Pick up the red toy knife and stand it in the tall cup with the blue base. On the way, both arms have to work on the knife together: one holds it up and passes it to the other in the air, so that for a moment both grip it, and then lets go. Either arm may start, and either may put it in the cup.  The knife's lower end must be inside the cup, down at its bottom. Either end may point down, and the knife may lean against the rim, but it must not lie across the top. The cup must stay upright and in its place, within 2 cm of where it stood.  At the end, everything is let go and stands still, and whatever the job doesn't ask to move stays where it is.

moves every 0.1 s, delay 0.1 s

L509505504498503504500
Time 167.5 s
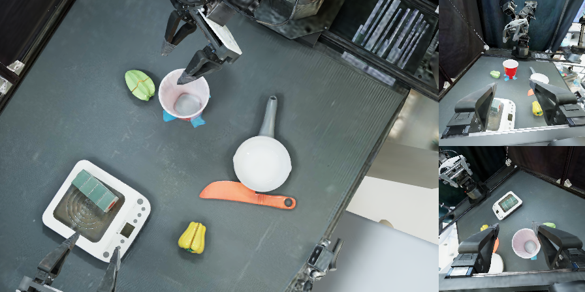C581 R474726323431547445458537583063 L447722250538516591593492463062

L517511509495506509500
L528515514493509514500
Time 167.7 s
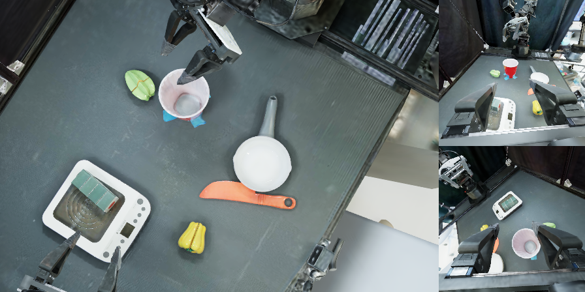C581 R474726323431547445458537583063 L448724251539519590592493462062

L533515517493511517500
L524507512496508512500
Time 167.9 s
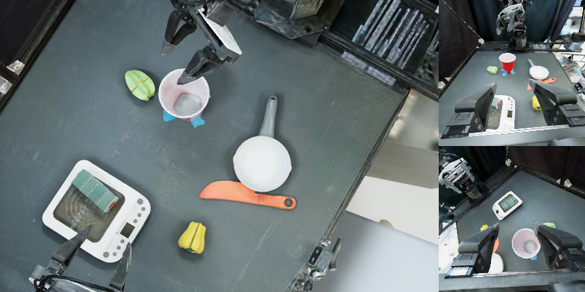C581 R474726323431547445458537583063 L452728253542527587590499457062

L524508513495508512500
L527510515495509514500
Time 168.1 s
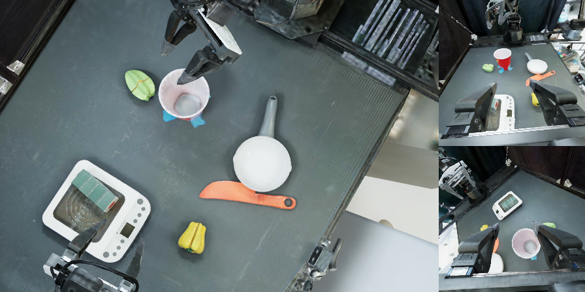C581 R474726323431547445458537583063 L456730255544533584588503453062

L533515517493511518500
L533515516494512519500
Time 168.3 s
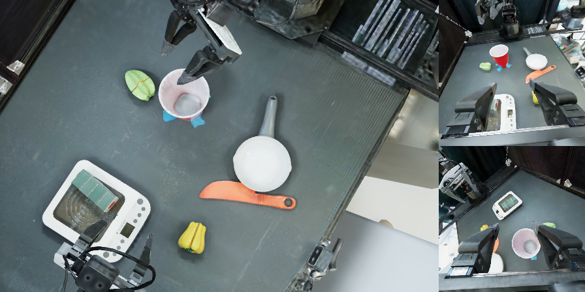C581 R474726323431547445458537583063 L461734258545542579584509447062

L531514516494512519500
L530514516494512519500
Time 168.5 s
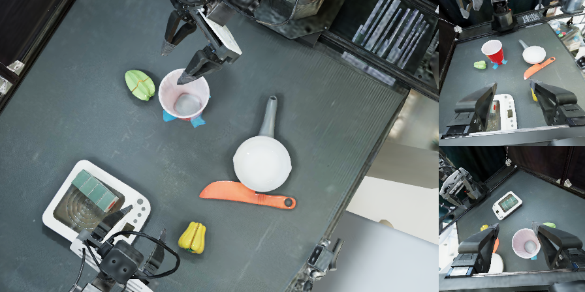C581 R474726323431547445458537583063 L466738260545552573579515441062

L529514516494512518500
L529513515494513517500
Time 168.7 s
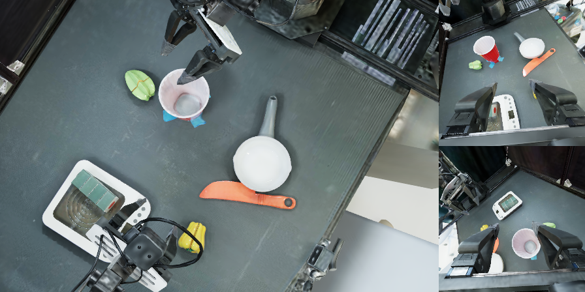C581 R474726323431547445458537583063 L471742263543561567572521434062

L527513514494513517500
L526512513493513516500
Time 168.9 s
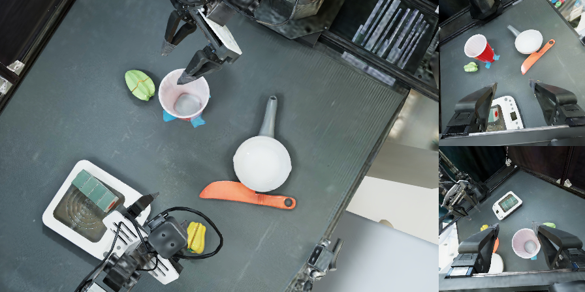C581 R474726323431547445458537583063 L475746265541569560564526428062

L525512513493513515500
L524512512492513515500
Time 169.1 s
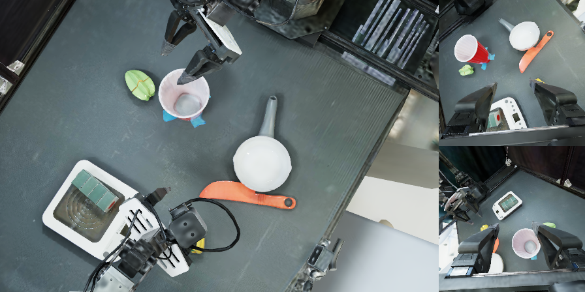C581 R474726323431547445458537583063 L479750267537576553555528421062

L523511511492514514500
L522511511492514514500
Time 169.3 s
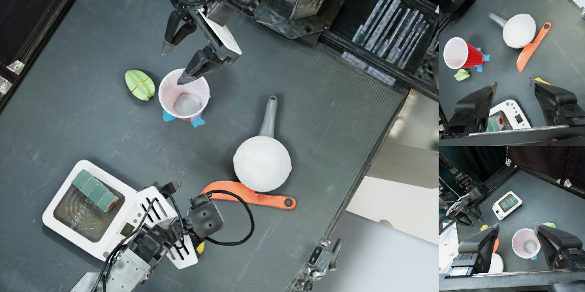C581 R474726323431547445458537583063 L482754269533583545545528415062

L520511510492514514500
L520511508492514513500
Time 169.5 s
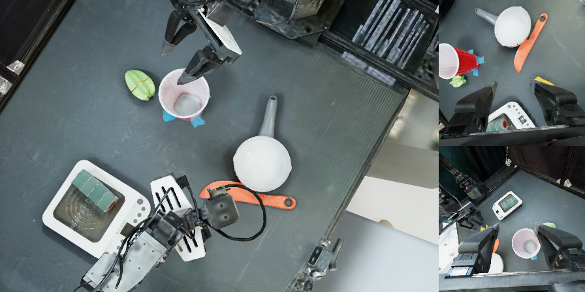C581 R474726323431547445458537583063 L485758271528588537535527410062

L518510507491515513500
L518509508491515512500
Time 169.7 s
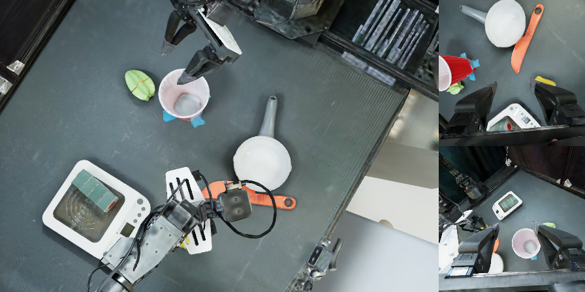C581 R474726323431547445458537583063 L488762272523593529525524406062

L515509507490515512500
L515508506490515511500
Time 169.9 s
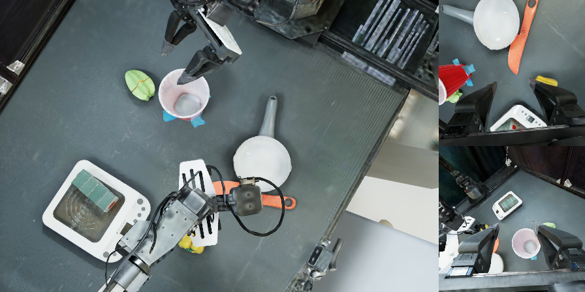C581 R474726323431547445458537583063 L489765273518596523517520403062

L513508505490515511500
L512507504490514510500
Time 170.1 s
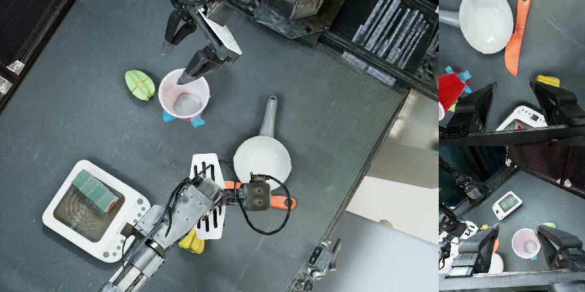C581 R474726323431547445458537583063 L491769274510599512504511401062

L510500503494509506500
L508498503497506502500
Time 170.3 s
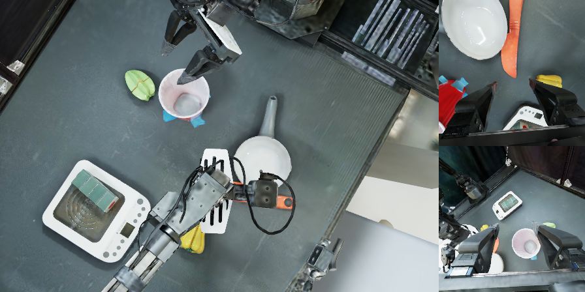C581 R474726323431547445458537583063 L492772274505600505497506400062

L508497504499504500500
L507498503500504500500
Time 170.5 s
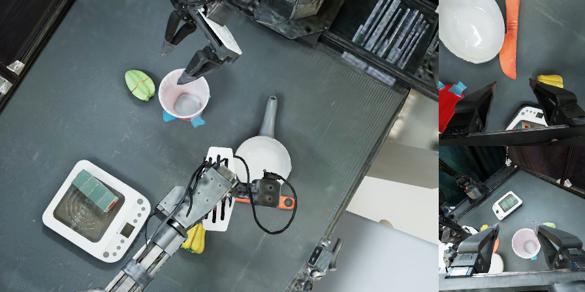C581 R474726323431547445458537583063 L493774274502600501494502400062

L507497503500503499500
L507495503501503499500
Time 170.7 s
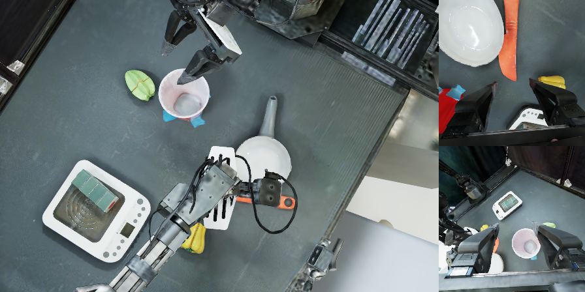C581 R474726323431547445458537583063 L493777274500600499492499400062

L507495503501503499500
L507495503501503499500
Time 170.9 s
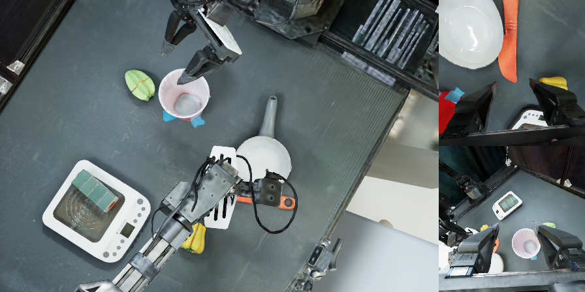C581 R474726323431547445458537583063 L494779275500600498491498400062

L507494503501503499500
L506491503501503499500
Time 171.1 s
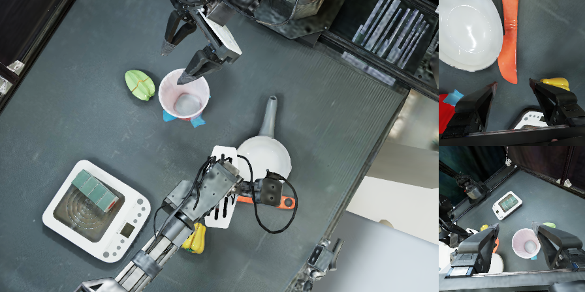C581 R474726323431547445458537583063 L494780275499600497490497401062

L506488503502502498500
L506486502503501498500
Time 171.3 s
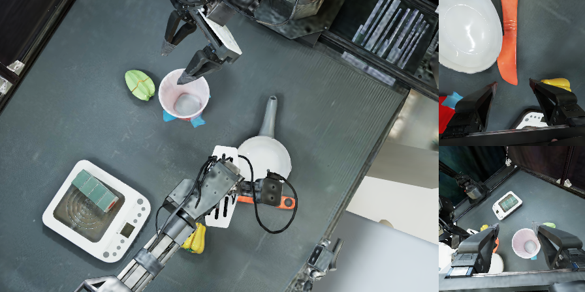C581 R474726323431547445458537583063 L494781275498600496489496401062

L506486503503501498500
L506486502503501498500
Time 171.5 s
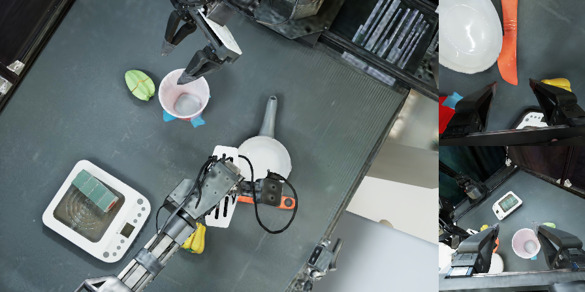C581 R474726323431547445458537583063 L494781275498600497488496401062

L506486503502501497500
L505486502502501497500
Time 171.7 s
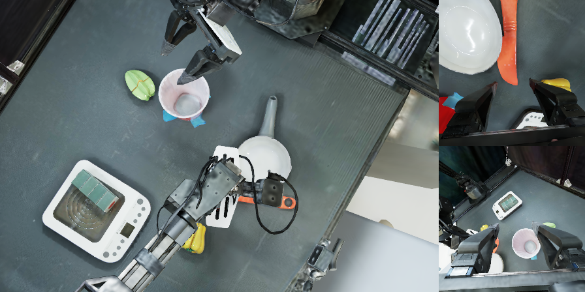C581 R474726323431547445458537583063 L494781275498600497488497401062

L503488502
L502491502
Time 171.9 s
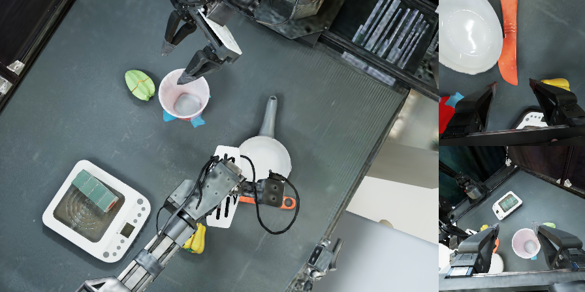C581 R474726323431547445458537583063 L495779275499600497488497401062

L501495501
L501497501
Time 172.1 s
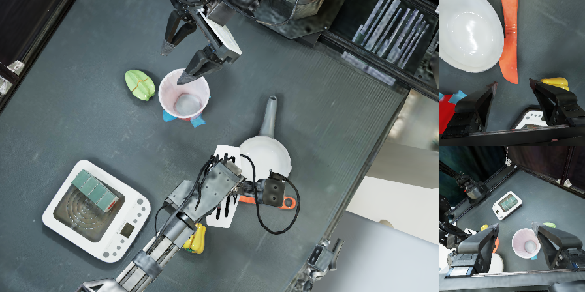C581 R474726323431547445458537583063 L495778275500600498488498401062

hold
hold
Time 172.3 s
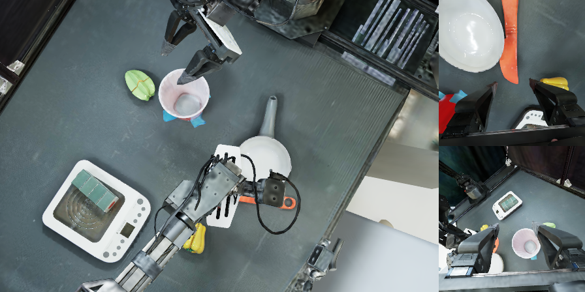C581 R474726323431547445458537583063 L495778275500600498487498401062

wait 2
L500503500
L501506501
L501509501
L501511501
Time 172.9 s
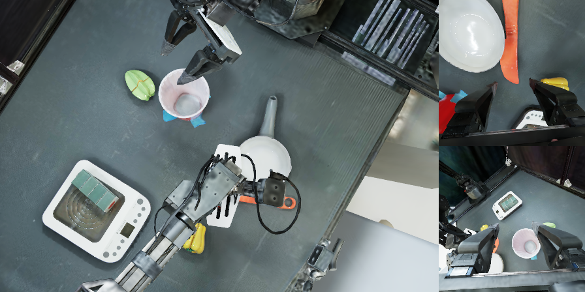C581 R474726323431547445458537583063 L495778276501600499487499401062

L501514501
L501517501
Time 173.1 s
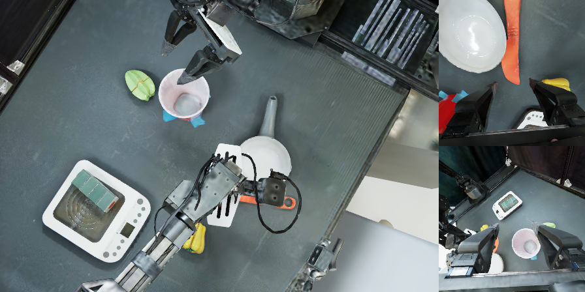C581 R474726323431547445458537583063 L496778276501600500487500401062

L500517500
L500517500
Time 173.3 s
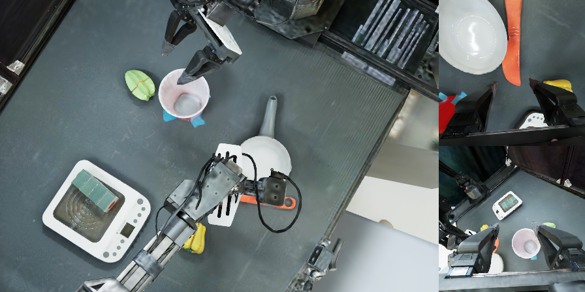C581 R474726323431547445458537583063 L496779276502600500487500401062

L500516500499500502500
L499517499
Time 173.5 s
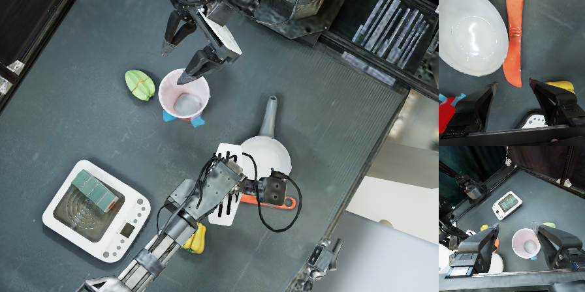C581 R474726323431547445458537583063 L496780277502600500487500401062

L499517499
L499516498
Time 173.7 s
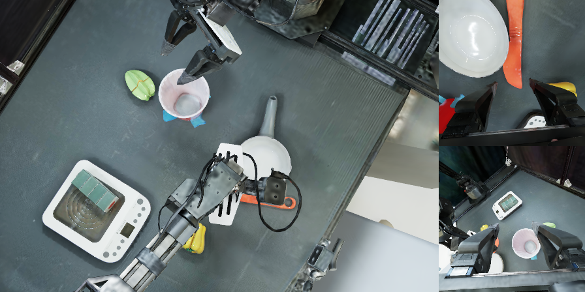C581 R474726323431547445458537583063 L496781277501600500487500401062

L499517498
L499518497
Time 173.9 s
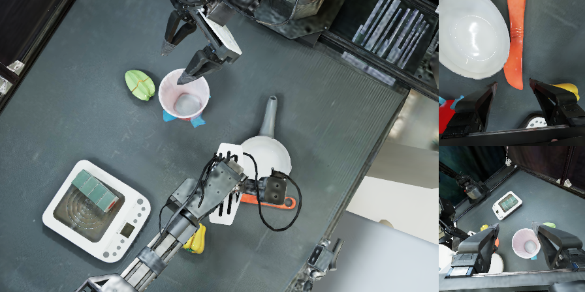C581 R474726323431547445458537583063 L497782277501600500487500401062

L498518496
L498519495
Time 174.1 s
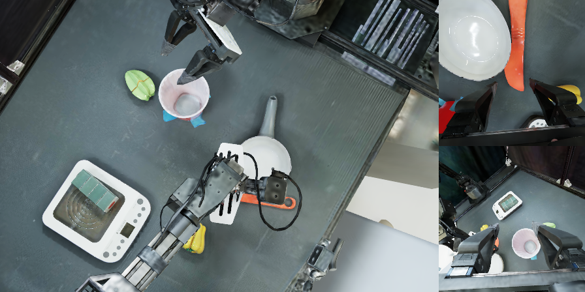C581 R474726323431547445458537583063 L497783277502600501487501401062

L496520495
L496520494498500502500
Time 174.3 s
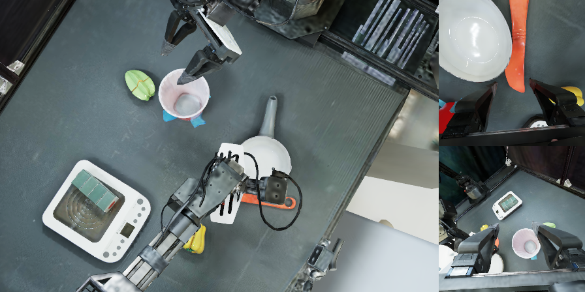C581 R474726323431547445458537583063 L497784278502600501487501401062

L496521494498500502500
L496521494498500503500
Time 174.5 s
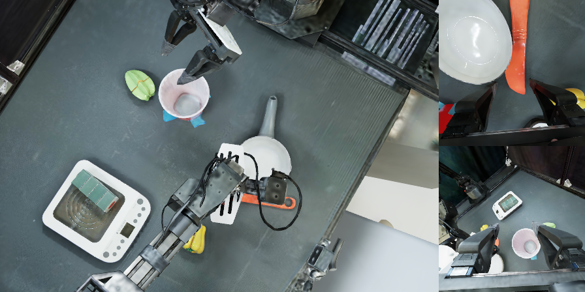C581 R474726323431547445458537583063 L497786278502600501487502401062

L495521494497500503500
L495520494497499502500
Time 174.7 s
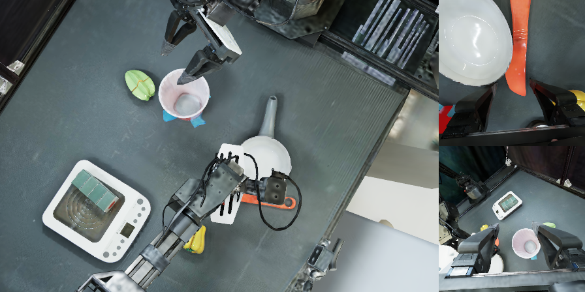C581 R474726323431547445458537583063 L497787278502600501486502401062

L496520494498499502500
L500500500500500500500
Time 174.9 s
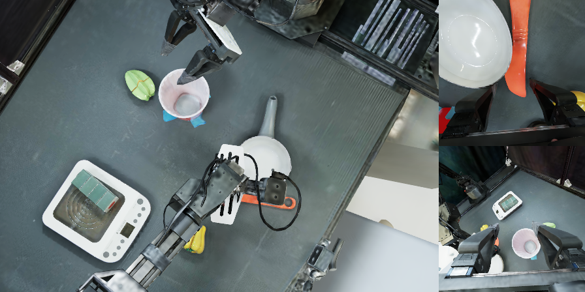C581 R474726323431547445458537583063 L497788278502600501486501401062

hold
hold
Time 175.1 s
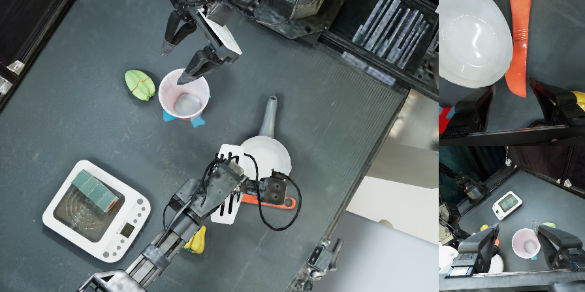C581 R474726323431547445458537583063 L498788278502600501486502401062

hold
L500501500500500500460
